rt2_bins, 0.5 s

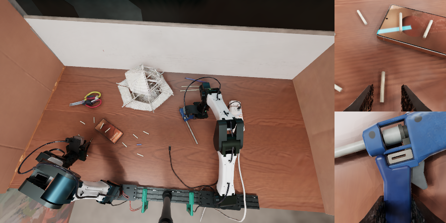R 440 -136 15, -11 25 -96, 97 25 -5, 23. L 226 462 44, 77 -20 -61, -24 -97 2, 24. Camera 66 9 914, 40 3 -92, 7 -100 0

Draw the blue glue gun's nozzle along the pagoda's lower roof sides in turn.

0 127 135 120 127 129 128 255 128 128 128 128 128 128 192
